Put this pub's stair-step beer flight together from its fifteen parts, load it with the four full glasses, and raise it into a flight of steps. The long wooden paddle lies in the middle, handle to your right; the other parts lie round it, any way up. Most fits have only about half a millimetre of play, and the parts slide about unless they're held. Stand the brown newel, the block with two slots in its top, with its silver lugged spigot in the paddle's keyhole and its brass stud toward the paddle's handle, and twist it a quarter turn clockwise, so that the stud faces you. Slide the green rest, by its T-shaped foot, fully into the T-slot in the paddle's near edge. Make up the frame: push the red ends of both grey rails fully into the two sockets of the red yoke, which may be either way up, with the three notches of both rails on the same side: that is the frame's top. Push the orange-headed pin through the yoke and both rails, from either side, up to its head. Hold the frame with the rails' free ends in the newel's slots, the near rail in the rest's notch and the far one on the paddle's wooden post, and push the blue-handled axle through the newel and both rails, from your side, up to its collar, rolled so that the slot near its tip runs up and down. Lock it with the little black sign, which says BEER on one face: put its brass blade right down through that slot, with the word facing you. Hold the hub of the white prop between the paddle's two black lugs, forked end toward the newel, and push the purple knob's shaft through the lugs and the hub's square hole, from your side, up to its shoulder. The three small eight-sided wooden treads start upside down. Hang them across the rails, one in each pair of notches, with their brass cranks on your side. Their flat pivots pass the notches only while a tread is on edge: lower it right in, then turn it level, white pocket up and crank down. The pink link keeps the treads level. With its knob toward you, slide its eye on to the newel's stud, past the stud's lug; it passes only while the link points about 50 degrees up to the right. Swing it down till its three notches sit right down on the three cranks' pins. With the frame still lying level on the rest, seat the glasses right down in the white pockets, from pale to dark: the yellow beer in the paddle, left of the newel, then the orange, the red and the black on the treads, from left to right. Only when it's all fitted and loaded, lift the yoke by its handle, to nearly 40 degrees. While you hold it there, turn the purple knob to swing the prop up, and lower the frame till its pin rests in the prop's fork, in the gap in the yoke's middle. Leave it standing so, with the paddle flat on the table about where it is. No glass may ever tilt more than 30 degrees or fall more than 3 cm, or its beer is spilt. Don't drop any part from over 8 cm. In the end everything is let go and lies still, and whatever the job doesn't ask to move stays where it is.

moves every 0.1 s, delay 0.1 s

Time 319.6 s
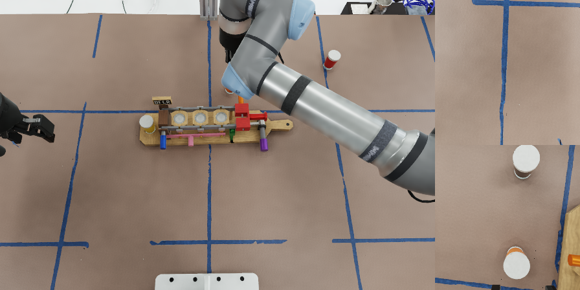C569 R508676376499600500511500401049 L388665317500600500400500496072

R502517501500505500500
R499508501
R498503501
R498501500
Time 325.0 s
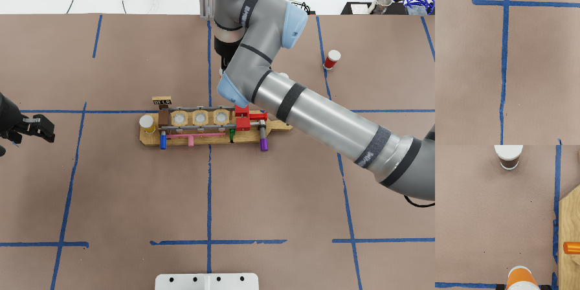C569 R502675372499600502503502400041 L388665317500600500400500496072

R448473445506500499490
R443484441506500499490
R440492438506500500490
R437495437506500500490
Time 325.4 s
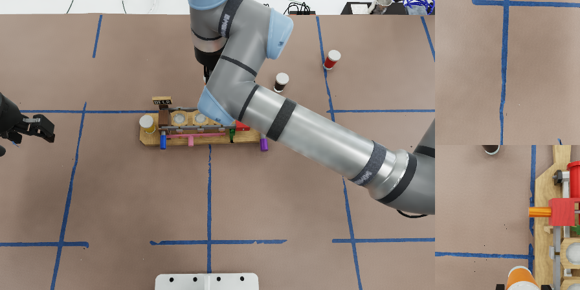C569 R490669358499600507503507400041 L388665317500600500400500496072

R441500442506501500490
R446504447506501500490
R458508459505501500490
R468511469504501500490
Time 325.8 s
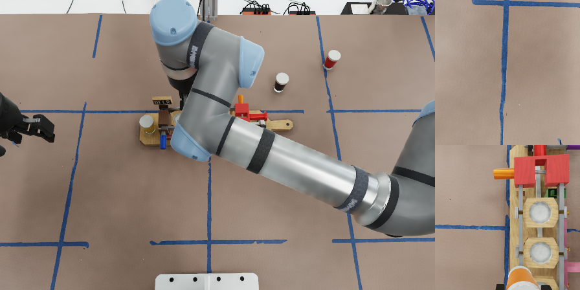C569 R477669346499599511503511401041 L388665317500600500400500496072

R480511480
R488511489
R494509494
R497506498
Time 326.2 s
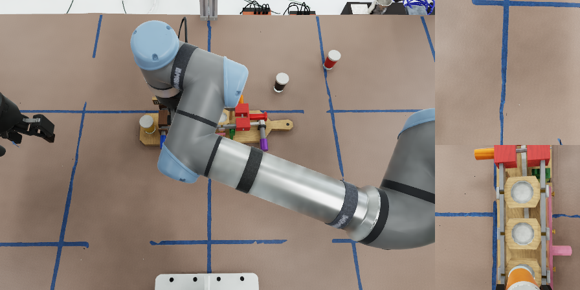C569 R472672340500599514502514401041 L388665317500600500400500496072

R498503499
hold
hold
hold
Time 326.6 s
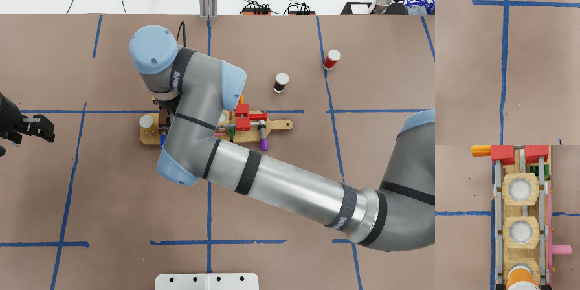C569 R471673340499599514502514401041 L388665317500600500400500496072

hold
R500501500
R501502500
R501502500
R501503500
R501504500
R501504500
R502504500
R502504500
R502504500
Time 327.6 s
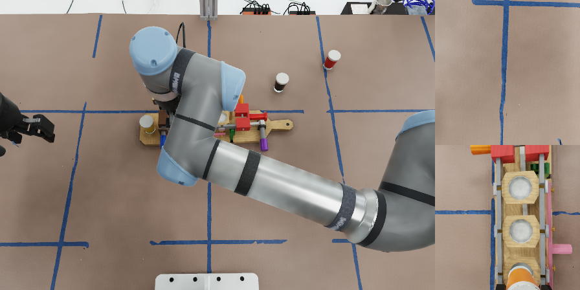C569 R471674340499599514502514401041 L388665317500600500400500496072

R502505500
R502506500498500500490
R502506500496500500490
R502505501494500500490
R502503502493500500490
R501501503494500500490
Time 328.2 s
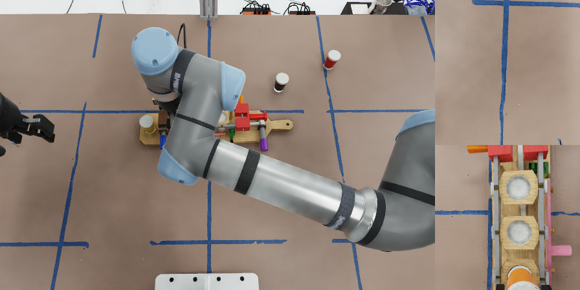C569 R471675339499599512502512401041 L388665317500600500400500496072

R501501503493500500490
R501501503493500500490
R501501503493500500490
R501501503493500500490
